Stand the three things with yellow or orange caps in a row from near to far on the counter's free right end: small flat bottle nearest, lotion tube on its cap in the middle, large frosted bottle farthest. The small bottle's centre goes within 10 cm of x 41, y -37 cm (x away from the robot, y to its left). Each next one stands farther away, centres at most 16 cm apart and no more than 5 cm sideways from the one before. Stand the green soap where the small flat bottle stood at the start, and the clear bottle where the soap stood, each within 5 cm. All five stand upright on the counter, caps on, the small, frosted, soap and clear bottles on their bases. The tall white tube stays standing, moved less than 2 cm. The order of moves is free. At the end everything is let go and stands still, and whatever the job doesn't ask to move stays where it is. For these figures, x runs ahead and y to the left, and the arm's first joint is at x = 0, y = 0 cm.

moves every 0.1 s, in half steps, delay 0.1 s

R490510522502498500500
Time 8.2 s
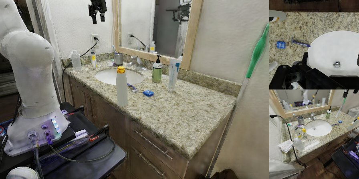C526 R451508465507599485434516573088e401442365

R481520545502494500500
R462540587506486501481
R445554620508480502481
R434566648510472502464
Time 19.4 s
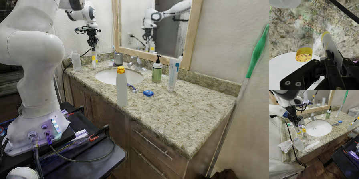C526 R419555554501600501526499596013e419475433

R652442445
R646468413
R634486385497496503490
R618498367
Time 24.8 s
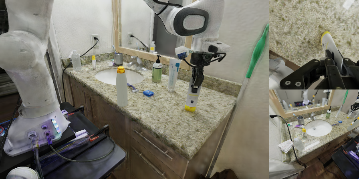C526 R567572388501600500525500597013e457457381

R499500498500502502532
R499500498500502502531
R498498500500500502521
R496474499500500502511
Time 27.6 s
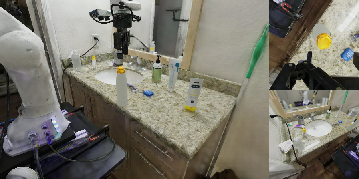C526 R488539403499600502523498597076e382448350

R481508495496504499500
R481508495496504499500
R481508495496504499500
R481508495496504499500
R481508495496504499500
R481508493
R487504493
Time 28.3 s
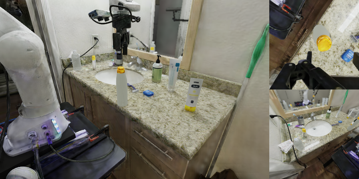C526 R486540403499600501525499597076e382449349

R492500492
R498500493
R500500494
R500500494
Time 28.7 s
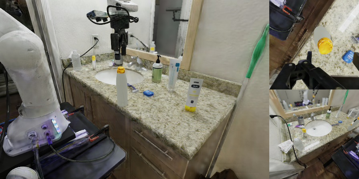C526 R486540403499600501525499597076e381449348

R500500494
R500500494
R500500494
R500500494
R501500496
hold
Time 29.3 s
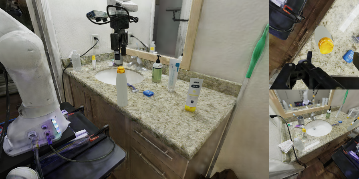C526 R486540402500600500525500597076e381449348

hold
hold
R501520496
R501538494
R501564494
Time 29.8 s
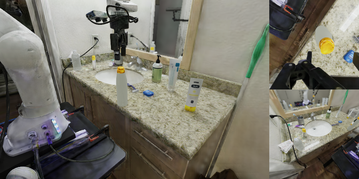C526 R485541402499600499525501597076e381449348

R505584495
R509592498
R511594499
R513582499
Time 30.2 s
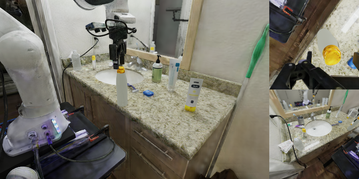C526 R484554401499600500525500597076e383448349

R513572499
R515554500
R515542500
R516526500
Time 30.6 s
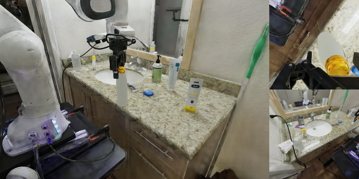C526 R483561401499600500525501597076e386447351

R516516500
R516510500
R515508500
R515508498
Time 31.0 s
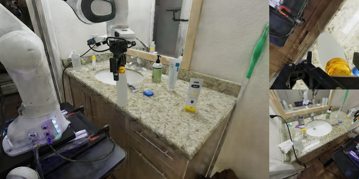C526 R484562401499600500525500597076e387446351

R513508497
R511508497500502498460
R511508499500502498460
R511508499500500498460
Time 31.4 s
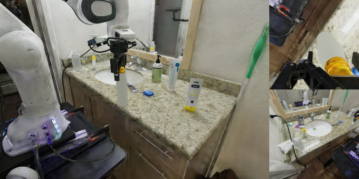C526 R484563401499600500525500597058e388446352

R509508498500500498460
R509506496500500498460
R509506496500500498460
R509506496500500498460
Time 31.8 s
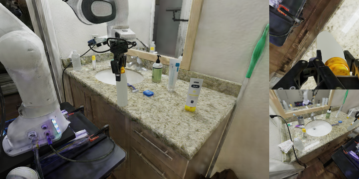C526 R484563401500600500525500597045e388446352

R509506496500500498460
R509506496
R509506496
R507506498
R507506498
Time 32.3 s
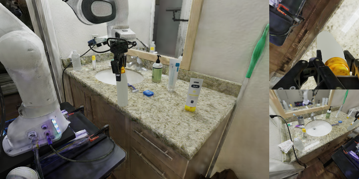C526 R485563401500600500525500597045e388446352

R505506497
R503506497
R503506497
R503506497
R503506497
R503506497
R503506497
R503506497
R501506496
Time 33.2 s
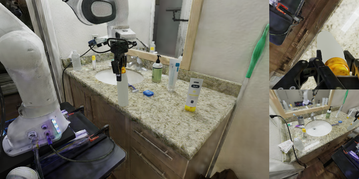C526 R485563401501600501525499597045e388446352

R501506496
R499484498
R499464498
R509432498
R516402500
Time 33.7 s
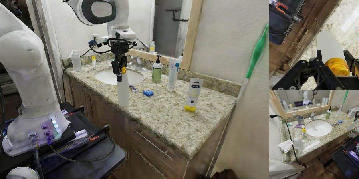C526 R486561401501600500526500597045e388446352

R559376504
R593364509
R631384512
R656410512499496506490
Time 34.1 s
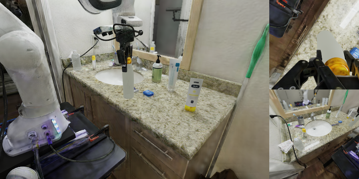C526 R496548402504600502527497596045e392445354

R674442515496496507490
R685464520496496509490
R690476525496496509490
R690478531498496510490
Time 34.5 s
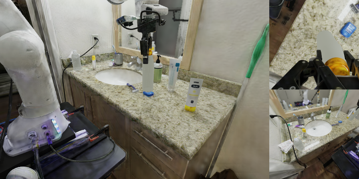C526 R521543402504600500527499596045e410442363

R689474535500496508490
R688470539502494509490
R686470538504494509490
R686470538506494508490
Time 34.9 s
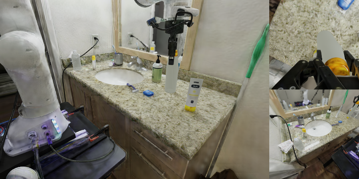C526 R548544402503600497527502596045e434446374

R681486535506494508490
R675500534506494508490
R650522534506494508490
R629538536507494506490
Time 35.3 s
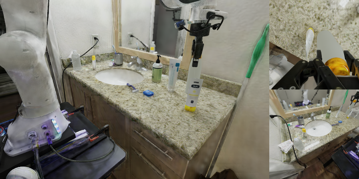C526 R573548402502600497528502596045e454456382

R587546538507494506490
R556544541507494504490
R529526542509494504490
R516508543510494500490
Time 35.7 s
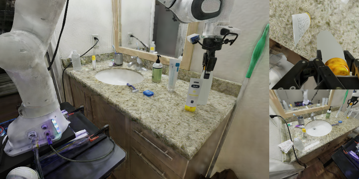C526 R584563401500600495528505596045e467467386

R510488542511494499490
R504490542512494501490
R502496542512494501490
R502500542512494501490
R502500542510494500490
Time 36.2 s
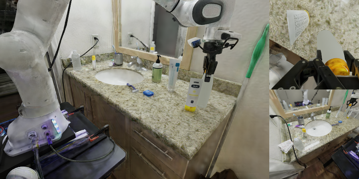C526 R585563401500600495527504596045e469469386

R502500542510494500490
R500500541510494500490
R500500541510494500490
R500500541510494500490
R499500543510494500490
R499500543510494500490
R498500543510496500490
R498500543510496500490
R498500541510496502490
R498500543510496502490
R498500543510496502490
R498500543510496502490
R500500500500500500490
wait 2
R497500505
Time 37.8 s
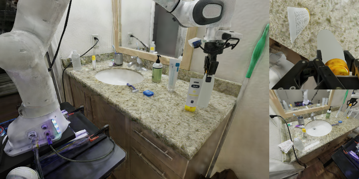C526 R586563400501600495528504596045e469469386

R493500511
R493500513
R493500511
R494490517
R493478521504498501490
R492474533506494500490
R493470546508492500490
R491476551511492499490
R491482560511492499490
R490486555511494499490
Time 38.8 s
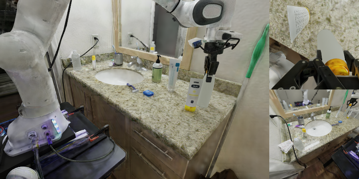C526 R586563402502600496527504596045e469469386

R490492549510494500490
R490496541508496500490
R488500538508496502490
R488500538508496502490
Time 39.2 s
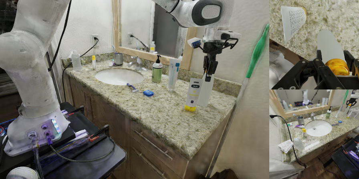C526 R586564403503600496526503597045e469469387

R488498538508496502490
R488498538508496502490
R488498538508496502490
R488498538508496502490
R488498538508496502490
R489498536508496502490
R490500532508496502490
R488500530508498502490
R489500528508498502490
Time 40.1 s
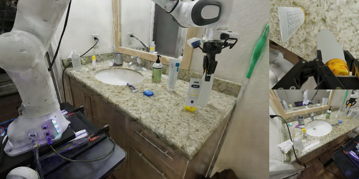C526 R586564404503600496526503597045e469469387

R489500528508498502490
R489498528508498502490
R489498528508498502490
R489498528508498502490
R489498528508498502490
R489498528508498502490
R489500526508498502490
R488500524506498501490
R489498518
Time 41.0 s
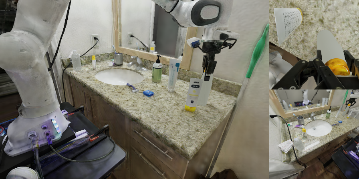C526 R586564406503600498525501597045e469469387

R491498512
R491498510
R491498510
R491498510
R491498510
R491498510
R491498510
R491498510
R491498510
R491498510
R491498510
R491498510503498503531
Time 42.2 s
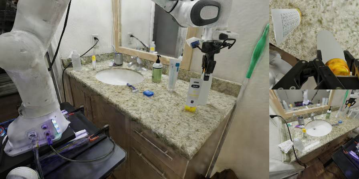C526 R586564406503600498525501597045e469469387

R491498510503498503531
R491498510503498503531
R497492505502498500523
R502458500502500499513
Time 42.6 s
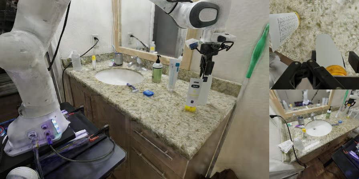C526 R584566408501600499525501597072e468469387

R503430497
R500398498
R496372499500498498500
R467364516500492500495
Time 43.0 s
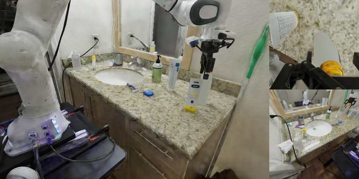C526 R585557409502600501524499597076e466466387

R440368532498488501495
R402388560498480501484
R371408579496474501488
R346436587493468502485
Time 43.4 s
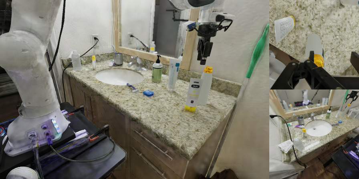C526 R574544422502600503515497599059e458459387

R332454586491464502495
R331476581492460500500
R336490578495458497500
R343506576495454495500
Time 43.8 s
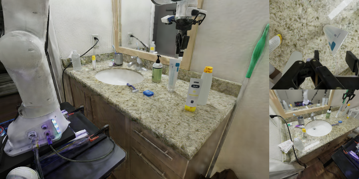C526 R553542438499600502497498600054e447453387

R348516573495452495500
R353522575495450495500
R357524576496450493500
R361520577496448493500
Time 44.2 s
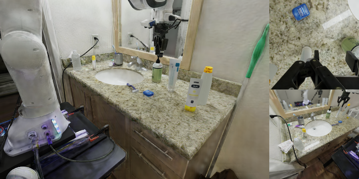C526 R530549454498600502473498596054e437448387

R365516579498446493500
R366508582498444491500
R370504583498444491500
R371500585498444491500
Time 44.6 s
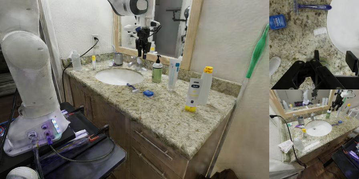C526 R507555471497600501447497585054e431447388

R373498588498444491500
R376494591498446491500
R378494593498446491500
R381494596500446492500
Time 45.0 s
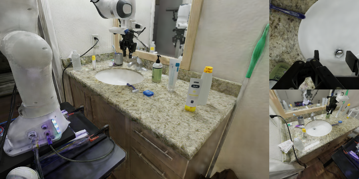C526 R484557486497600500426498567054e427447391

R384496601500446494500
R387498606500448494500
R391498615500450494500
R393498624500452494500
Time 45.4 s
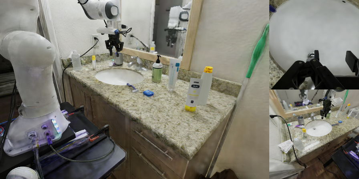C526 R461559501497600500411497545054e425448396

R392498627500454494500
R391496629499456496500
R391496629497458495500
R395494624497464495500
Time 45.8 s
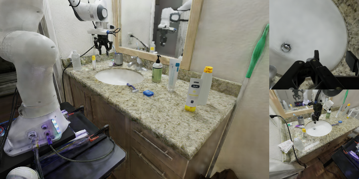C526 R439561518497600501403497523054e425453406

R399492623497468495500
R416490611497474495500
R432490600497480495500
R457488580498488493500
